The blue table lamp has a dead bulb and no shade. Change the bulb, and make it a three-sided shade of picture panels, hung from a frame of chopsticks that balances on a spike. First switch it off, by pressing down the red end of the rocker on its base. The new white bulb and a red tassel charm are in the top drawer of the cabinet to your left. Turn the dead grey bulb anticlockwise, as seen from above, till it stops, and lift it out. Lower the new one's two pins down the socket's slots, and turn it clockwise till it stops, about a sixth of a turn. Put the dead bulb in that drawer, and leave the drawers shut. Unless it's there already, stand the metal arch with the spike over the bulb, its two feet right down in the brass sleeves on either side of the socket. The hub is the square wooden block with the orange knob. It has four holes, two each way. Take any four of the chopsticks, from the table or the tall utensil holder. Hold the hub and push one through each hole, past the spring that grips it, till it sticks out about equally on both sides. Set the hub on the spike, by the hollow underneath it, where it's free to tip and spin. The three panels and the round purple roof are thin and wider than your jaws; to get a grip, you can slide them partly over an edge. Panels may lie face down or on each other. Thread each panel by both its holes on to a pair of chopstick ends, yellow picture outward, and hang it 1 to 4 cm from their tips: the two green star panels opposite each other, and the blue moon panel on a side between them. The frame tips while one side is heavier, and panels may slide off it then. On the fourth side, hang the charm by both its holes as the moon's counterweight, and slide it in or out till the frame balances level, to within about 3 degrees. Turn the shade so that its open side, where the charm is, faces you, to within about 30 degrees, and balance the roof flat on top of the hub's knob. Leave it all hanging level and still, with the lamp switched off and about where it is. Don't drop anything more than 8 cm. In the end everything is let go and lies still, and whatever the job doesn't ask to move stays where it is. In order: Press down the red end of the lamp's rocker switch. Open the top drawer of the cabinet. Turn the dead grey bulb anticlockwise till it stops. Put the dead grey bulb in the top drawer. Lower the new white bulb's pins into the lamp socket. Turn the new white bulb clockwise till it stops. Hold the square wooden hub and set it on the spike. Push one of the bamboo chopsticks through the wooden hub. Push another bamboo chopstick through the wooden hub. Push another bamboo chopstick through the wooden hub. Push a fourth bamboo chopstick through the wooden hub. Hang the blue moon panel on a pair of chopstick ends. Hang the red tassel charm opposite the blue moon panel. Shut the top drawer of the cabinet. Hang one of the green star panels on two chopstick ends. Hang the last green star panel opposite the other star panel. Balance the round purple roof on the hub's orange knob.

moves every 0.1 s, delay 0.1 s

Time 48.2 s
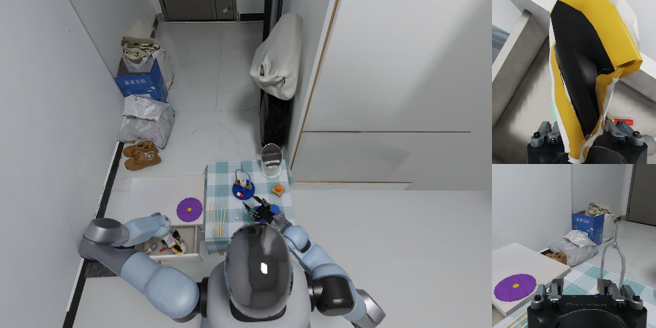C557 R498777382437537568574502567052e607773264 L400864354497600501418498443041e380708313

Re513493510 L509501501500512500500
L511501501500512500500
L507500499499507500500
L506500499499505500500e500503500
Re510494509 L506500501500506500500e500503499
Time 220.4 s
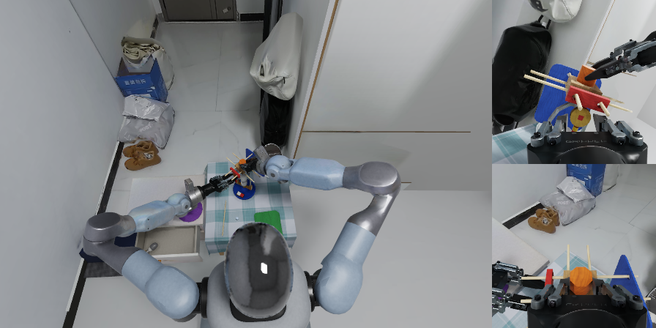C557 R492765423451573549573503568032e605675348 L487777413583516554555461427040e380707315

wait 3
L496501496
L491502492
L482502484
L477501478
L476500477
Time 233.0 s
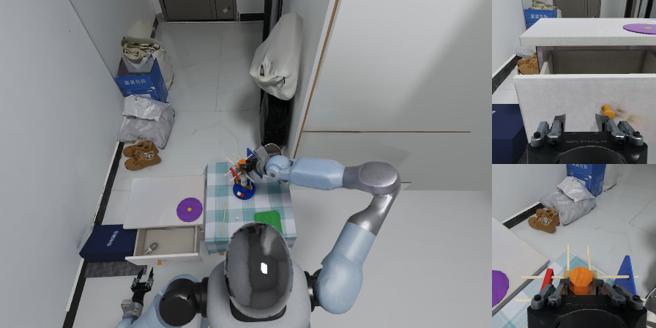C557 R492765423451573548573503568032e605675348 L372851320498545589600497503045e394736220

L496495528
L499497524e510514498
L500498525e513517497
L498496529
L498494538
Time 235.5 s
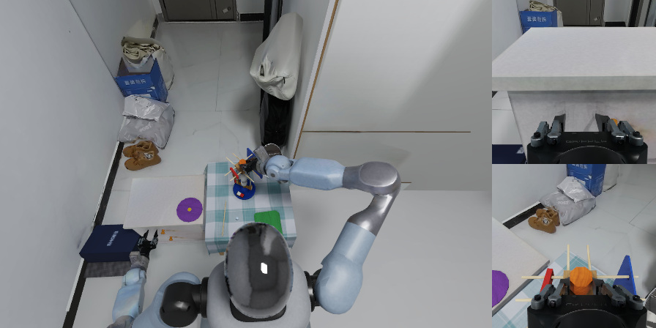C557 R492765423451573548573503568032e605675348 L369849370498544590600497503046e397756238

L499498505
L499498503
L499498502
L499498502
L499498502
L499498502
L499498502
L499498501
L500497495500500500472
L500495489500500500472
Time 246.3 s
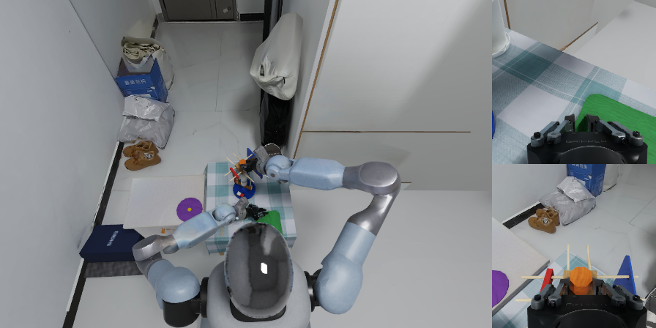C557 R492765423451573548573503568032e605675348 L527830386569567527550484415019e404758311

L502500484e494495500
L501501488e495492504
L501501489
L501501489
L501501488
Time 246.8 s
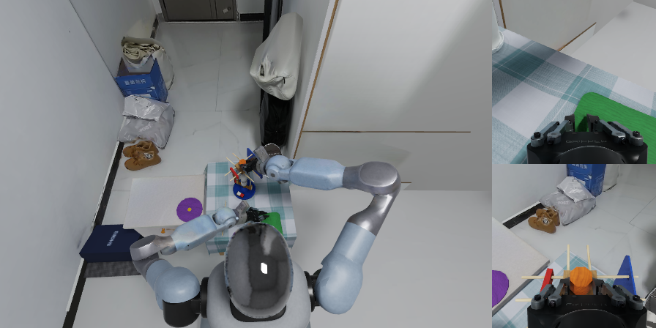C557 R492765423451573548573503568032e605675348 L528830382569567528550484415019e402756311

L501501490
L501501492e497493505
L501501492e496492506
L500501491
L500501491
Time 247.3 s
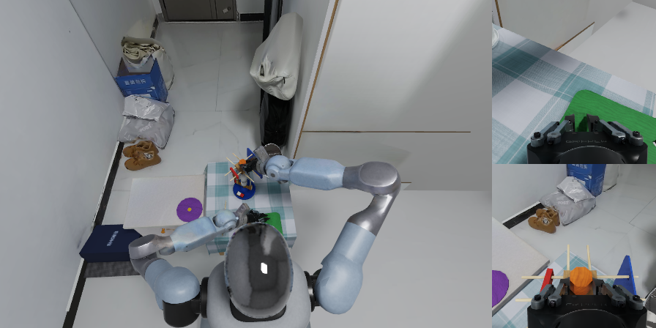C557 R492765423451573548573503568032e605675348 L529830378569567528550484415019e401755312

L500501493
L500501495
L500501497e499496504
L500501497e499496505
L500501498
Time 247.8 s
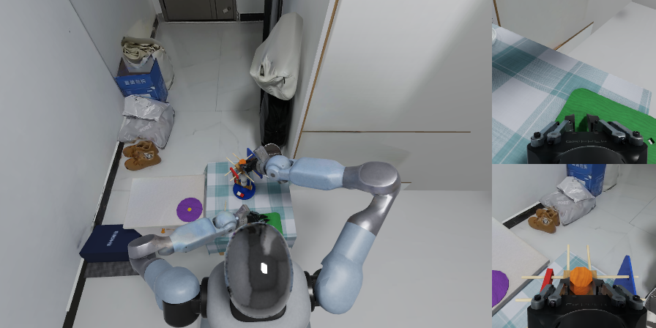C557 R492765423451573548573503568032e605675348 L529830377569567527550484415019e400754312

L500501498
L500501498
L500501498
L500501498
L500501498
L500501498
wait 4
L500498500
L500496500
L499494505500505500500
L498492512500510500500
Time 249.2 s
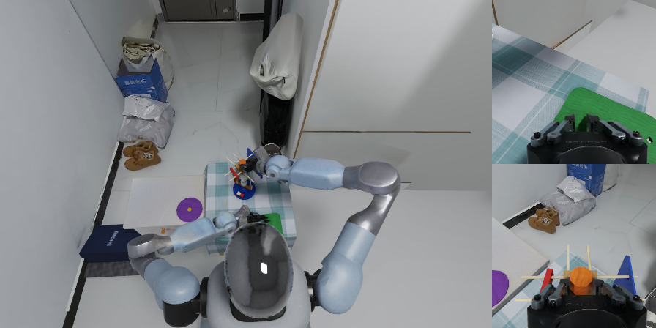C557 R492765423451573548573503568032e605675348 L529830375570567523546482413019e400752314

L495494522500511500500e503479526
L496496522501511500500e506480526
L497498518501508501500
L498499515501506501500
L500499511501506500500
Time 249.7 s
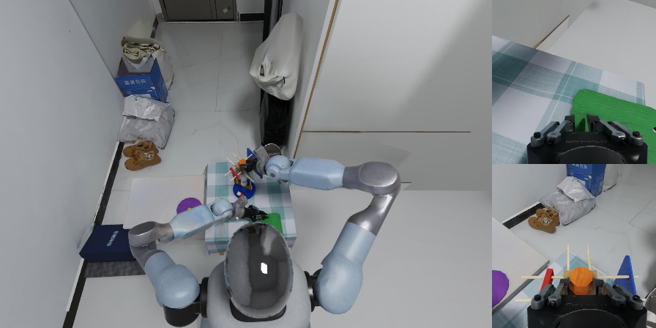C557 R492765423451573548573503568032e605675348 L527829380573568510531481407019e402746322

L499499512501505499500
L499499511501504499500
L500501509
L501501506
L502501503
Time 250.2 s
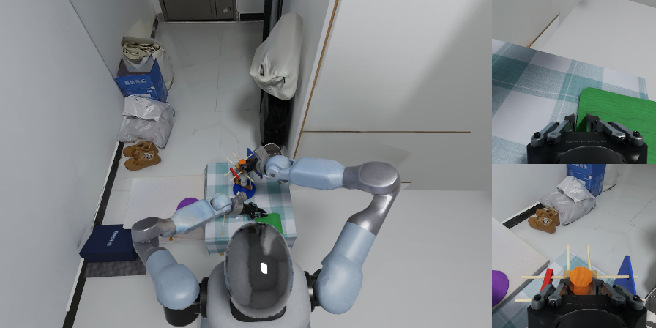C557 R492765423451573548573503568032e605675348 L526830383573568506525481405019e404745325

L502500503
L502499502
L502499502
L502499502
L502499502
L501499502
L501499502
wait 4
L501499498
L501499496
L501499494
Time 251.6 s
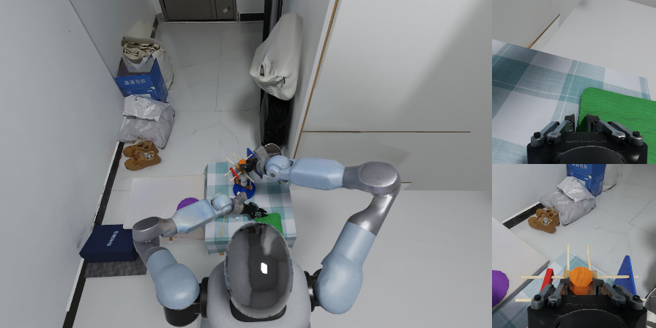C557 R492765423451573548573503568032e605675348 L527831383574567506525482405019e404745325

L500499494
L500499494
L501499494
L501499493
L501499492
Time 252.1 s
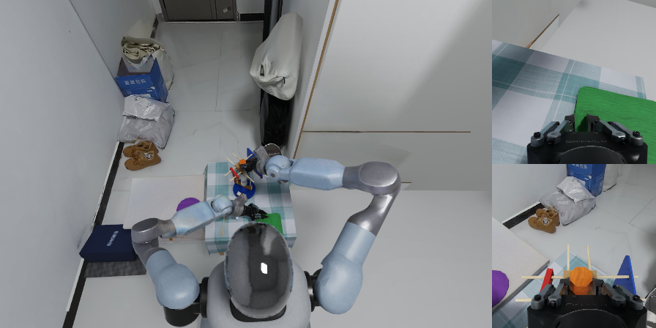C557 R492765423451573548573503568032e605675348 L527830381574567507525482405019e403745324

L500500494
L501500496
L500499498
L500499499
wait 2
L500499496
L501499493
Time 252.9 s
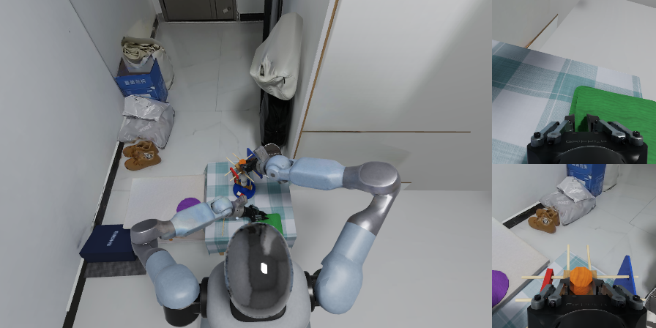C557 R492765423451573548573503568032e605675348 L527830379574567507525482405019e403745324

L501499491
L501500490
L501500494
L501500494
L501499494
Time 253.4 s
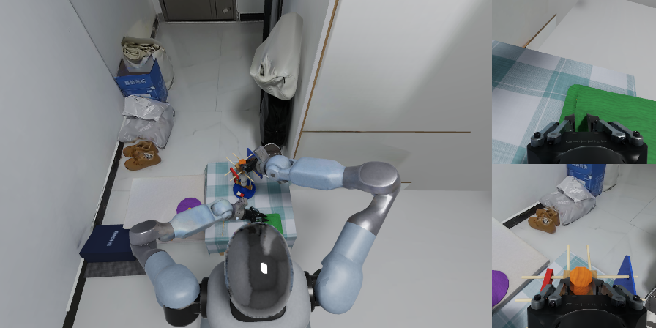C557 R492765423451573548573503568032e605675348 L528831376574567507525482405019e402746322

L501499494
L501499494
L500500493
L500500493
L500500496
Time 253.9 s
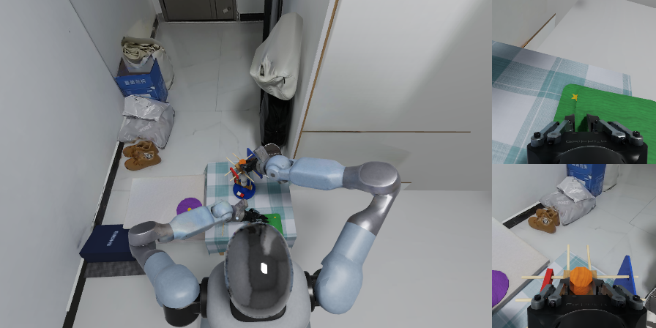C557 R492765423451573548573503568032e605675348 L528831374574567506525482405019e401746322

Le500496503
hold
hold
hold
hold
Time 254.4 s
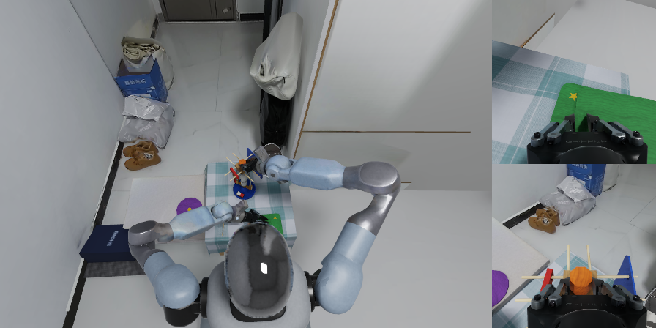C557 R492765423451573548573503568032e605675348 L528831373574568506525482405019e400744322

L500497501
L500494502
L500488502
L499483502
L497478501
L495476500
L494479499508502500500
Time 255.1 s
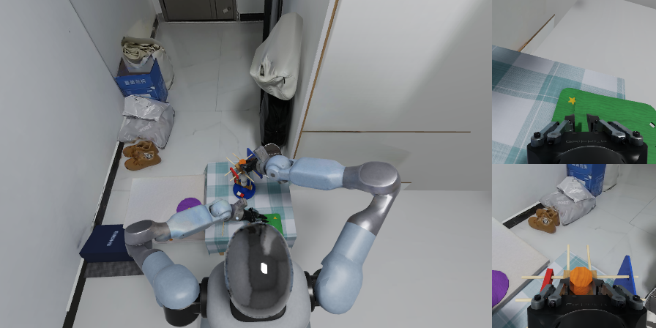C557 R492765423451573548573503568032e605675348 L526823373573568506525481405019e397742321

L495484499515504499500
L493489492518505499500
L490492488518505499500
L488495483517506499500
L486496482517506499500
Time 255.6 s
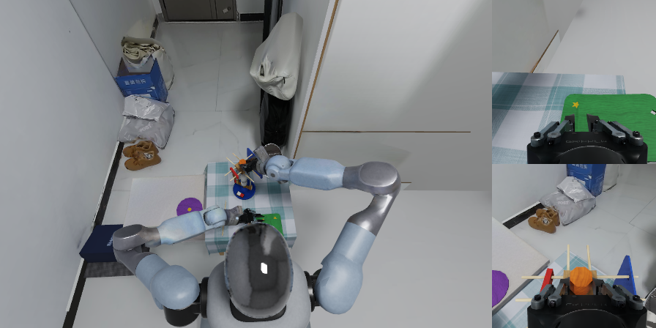C557 R492765423451573548573503568032e605675348 L521818372574563521517513402019e390737314

L485498481517505498500
L485499480517504498500
L485502479516504499500
L486502479516504498500
L487504479517504498500e489502474
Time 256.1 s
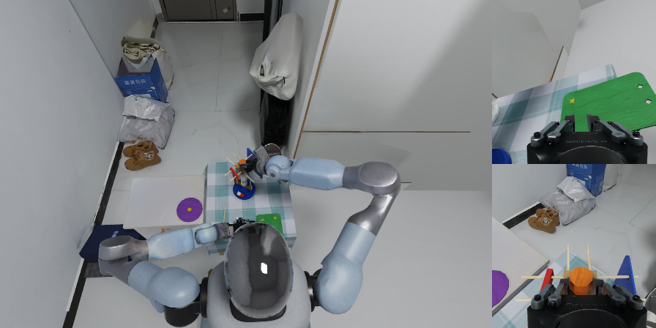C557 R492765423451573548573503568032e605675348 L514817364577553535510544411019e382735303

L487506479517503499500e491504475
L490506480516503499500
L492506480517503498500
L493509481517503499500
L493513480516503500500
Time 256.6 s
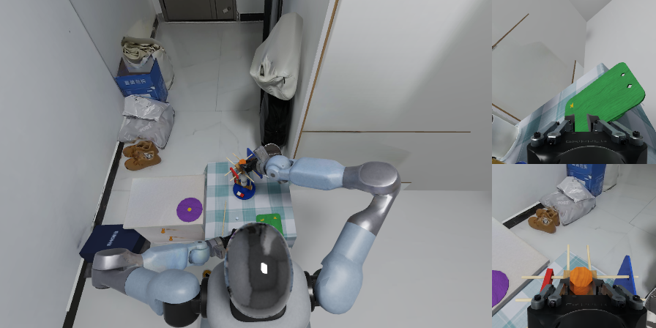C557 R492765423451573548573503568032e605675348 L509818355581538545506571430019e380737294

L497512482517503499500
L499513482517503499500
L500515482517503500500e508520490
L501515482517502501500e509521490
L502515483517502501500
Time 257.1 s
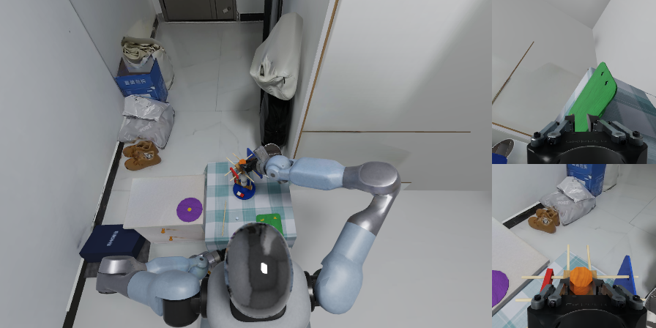C557 R492765423451573548573503568032e605675348 L509822347583522551503590457019e383744291

L504515483517503500500
L503516484516503501500
L503515486513502501500
L502511490510502501500
L502508494506501501500
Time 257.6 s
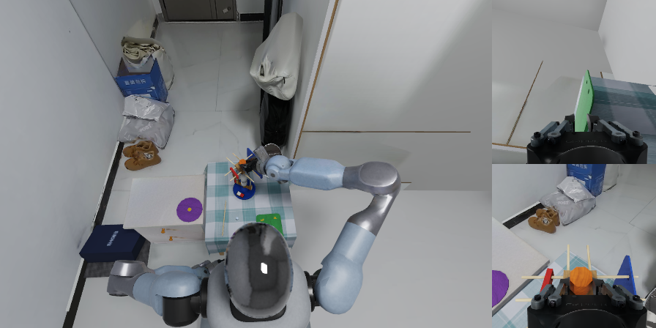C557 R492765423451573548573503568032e605675348 L512826340586509551500598482019e388753290

L501506496505501501500
L502505494506501500500
L501506495506501500500e505508495
L502506494505501501500
L501505497505500501500
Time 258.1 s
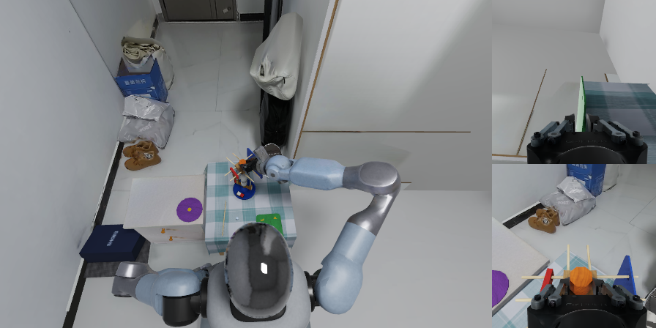C557 R492765423451573548573503568032e605675348 L512829337587505550499600492019e391756290

L502503496505501500500
L501504497504501500500
L500503499
L500502499
hold
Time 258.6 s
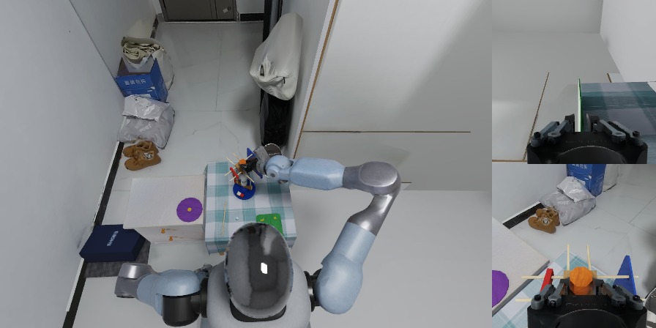C557 R492765423451573548573503568032e605675348 L513829336587502549498600498019e393758289

hold
L504501502
L508501503
L509500505
L508500506
L510500508
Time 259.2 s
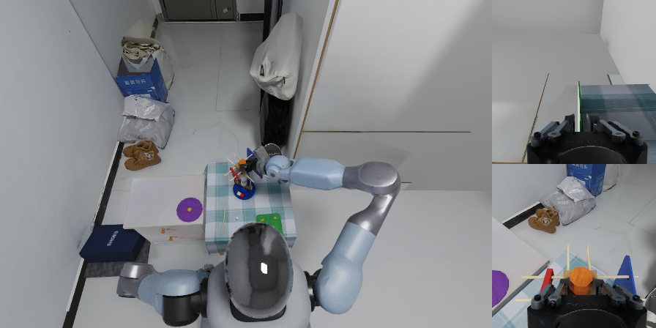C557 R492765423451573548573503568032e605675348 L516830337587502549499600497019e394759290

L512500509
L511499509
L506500506
L504500505
L504500505
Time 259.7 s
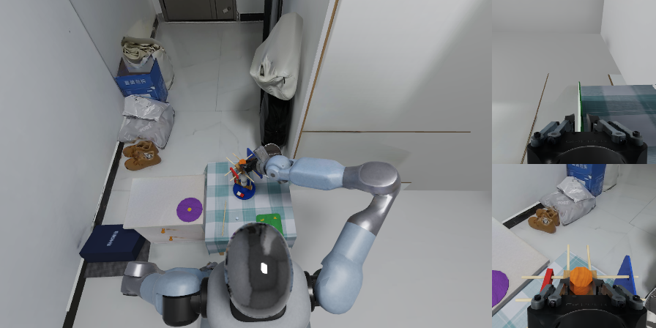C557 R492765423451573548573503568032e605675348 L520830339587502549499600497019e396761291

L506499506
L506500506
L505500506
L505500506
L503500505
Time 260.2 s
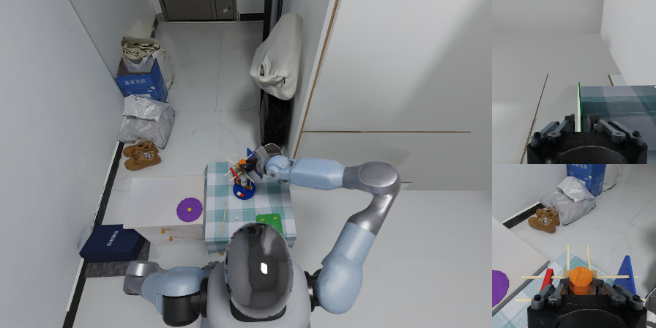C557 R492765423451573548573503568032e605675348 L523830340587503549499600497019e397762292

L501499503
L499500503
L500500503
L500500503
L500500503
L500500503
L500500503
L500499502
L500500501
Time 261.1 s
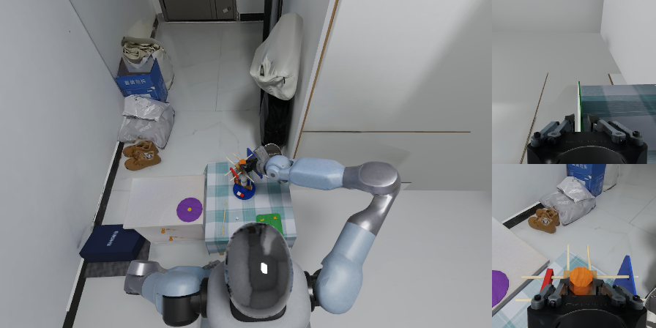C557 R492765423451573548573503568032e605675348 L523830341587503549498600498019e398762293

L500499500
hold
L500500500500500500481
L500500500500500500481
L500499500500500500489
hold
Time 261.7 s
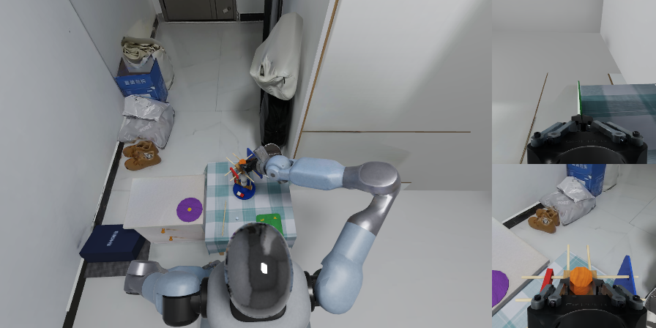C557 R492765423451573548573503568032e605675348 L523830341587503549498600498003e398762293

hold
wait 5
R500500500499495500490 L500494499
R500500500500489500490 L500488498
R504500503500494500490 L500476496
R504500504 L501468494
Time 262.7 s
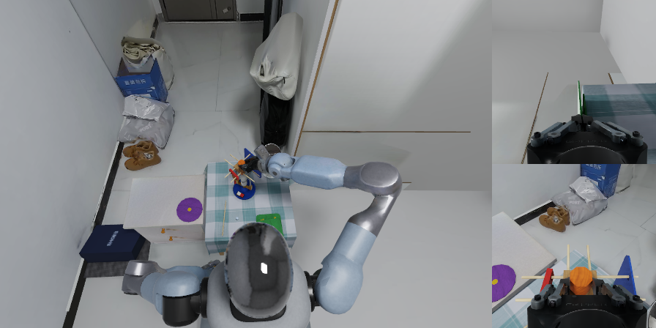C557 R492765423447573543566504575032e606674347 L523826341587503549498600498003e395760292

L491466500496500493498
L482469506493500487498
L482482508495500491498
L484483512493499491498
L482477516490498489498
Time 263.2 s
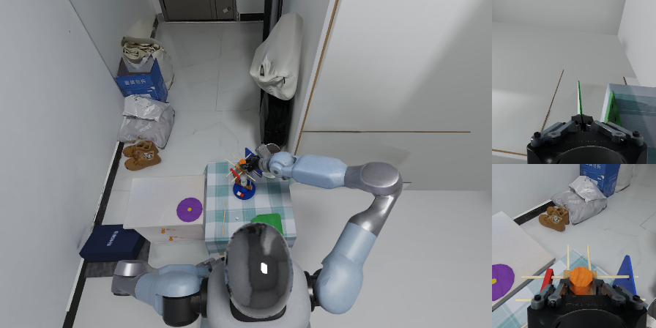C557 R492765423447573543566504575032e606675347 L516813343587495550513598488003e389753290

L488482512494499492498e493494493
L492481514492499493498e493494493
L491478518487497491498
Re497494500 L492474523485496490498
Re497494500 L497474523485496491498
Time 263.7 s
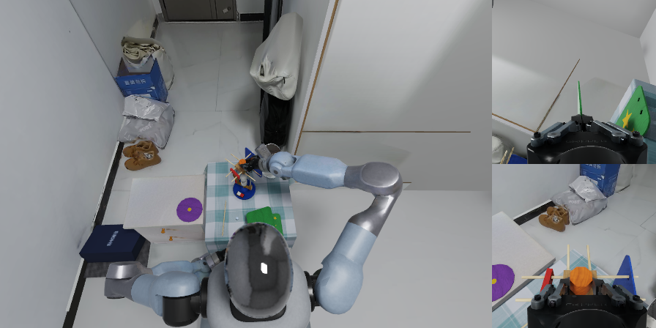C557 R492764423447573543567504575032e606674347 L510803352583492556530590470003e385749288

L501475524485496492498
L504476523484496493498
L507476522484496493498
L508476522484496493498
L510477522484496494498
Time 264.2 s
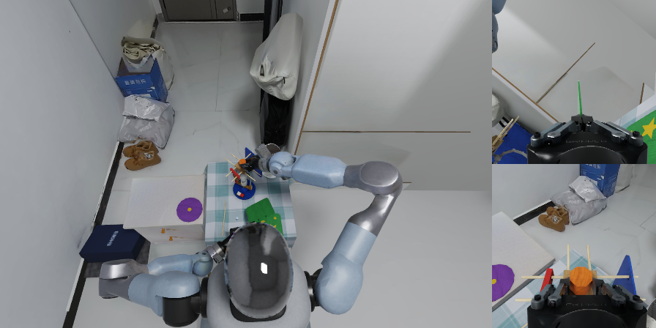C557 R492764423447573543566504575032e605673347 L511794364577500564544573448003e383745289

L510477522485495495498e499499499
L511477521485495495498e501502499
L511478520484494494498
L512478519484494494498
L512477519485495494498
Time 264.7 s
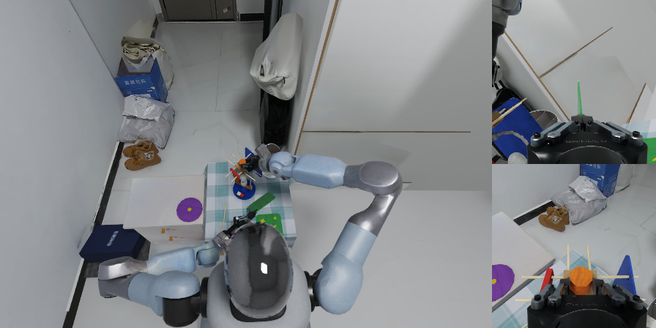C557 R492765423447573543566504575032e605673347 L514786376570514570556550434003e383745290

L510477520485495494498
L509477521485494494498
L507477520485495494498
L505478520485495494498
L500480522486495494498e507508505
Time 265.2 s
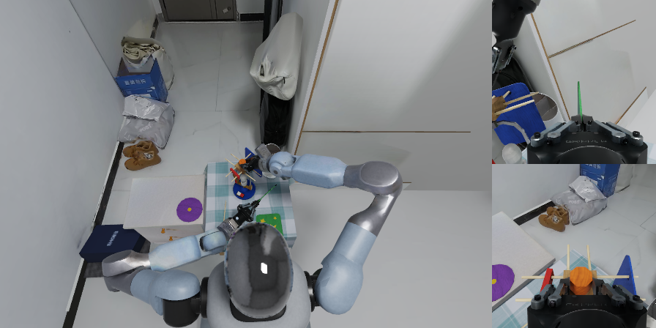C557 R492765423447573543566504575032e605673347 L517778386565529571567523430003e385746295

L498481521486495493498e507508504
L497489514491496495498
L496492511494498496498
L493496510493498496498
L490495513494498497498
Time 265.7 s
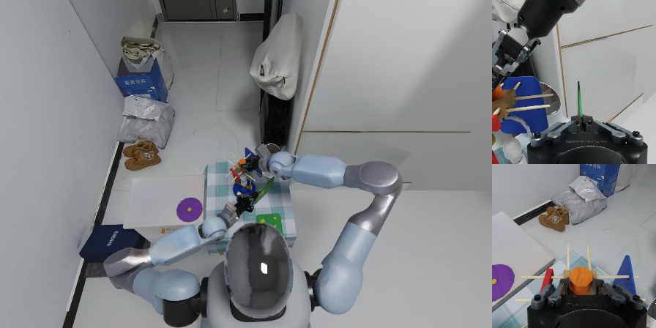C557 R492765423447573543566504575032e605673347 L515773392564535569572504431003e387748297

L492498510494498498498
L494499508496498498498
L495499507
L495500506
L494501506
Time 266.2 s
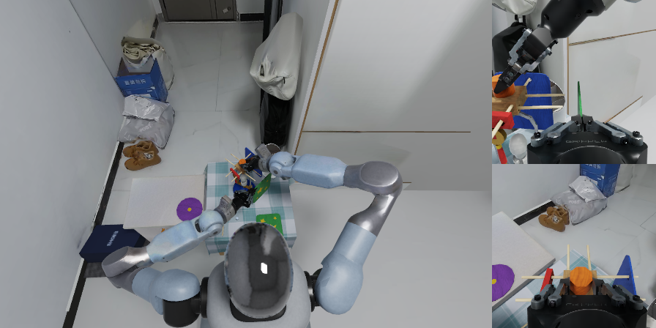C557 R492765423447573543566504575032e605673347 L513772395564537567573498432003e386747297

L494500506
L494500507
L496500505
L498501503
hold
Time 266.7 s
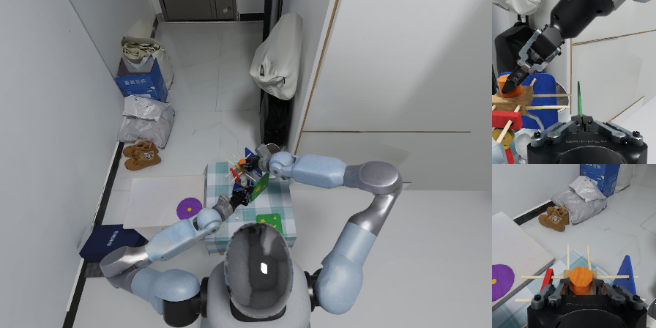C557 R492765423447573543566504575032e605673347 L511772397564537568573498432003e386746297

hold
L498500503
L497500505
L497499504
L497499505500499501498
L497499505
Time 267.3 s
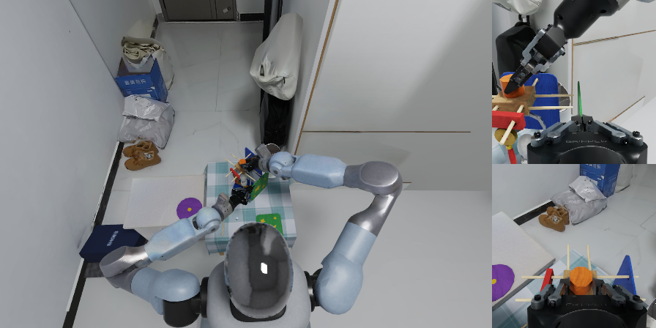C557 R492765423447573543566504575032e605673347 L510772398563538568574498432003e386745297

L498498504
L499499502
hold
hold
L498500503
L496501504
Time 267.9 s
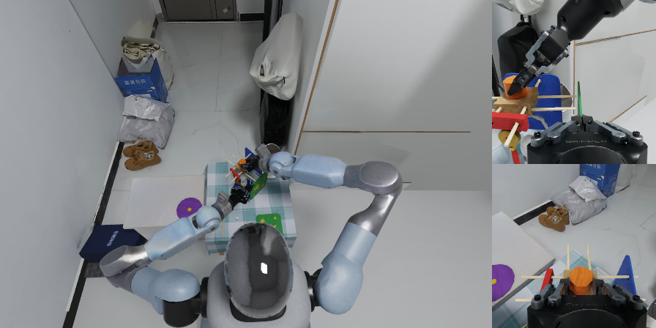C557 R492765423447573543566504575032e605673347 L509772399563538568574498433003e385745298

L494501505
L494500505
L495500504
L495500505
L495500505
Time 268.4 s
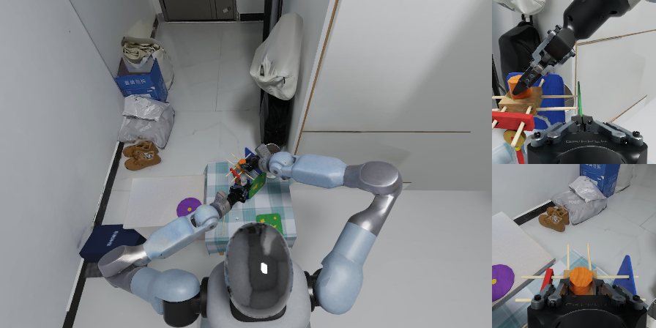C557 R492764423447573543566504575032e605673347 L508772400563538568574498432003e385744297

L495500505
L497501503
L498501502
L498501501
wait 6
L501500499
L503500497
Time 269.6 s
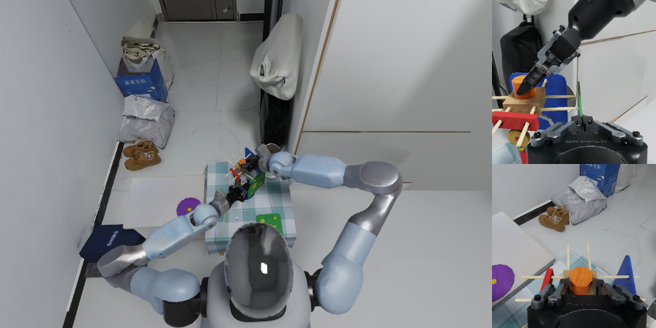C557 R492764423447573543566504575032e605673347 L506772401563538568574498433003e385744297

L505500495
L507500494
L508500493
L508500493
L507500494
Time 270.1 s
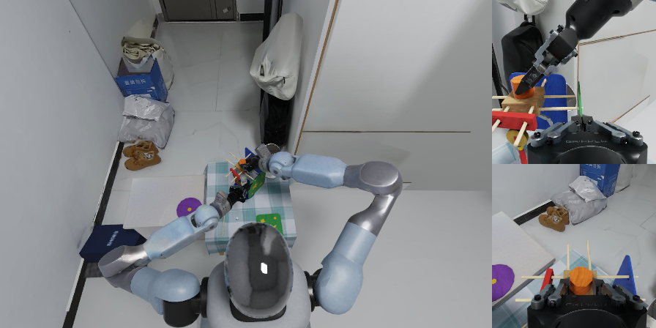C557 R492765423447573543566504575032e605673347 L508772400562538569575499433003e385745297

L505499496
L504500496
L503500497
L503500497
L503499497
L503499497
L503499497
L503500497
L503500497
L503500498
L503500498
L503500498
L502500498
L502499498
L502500498
L501500499
L501500499
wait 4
L499500501
L497500503
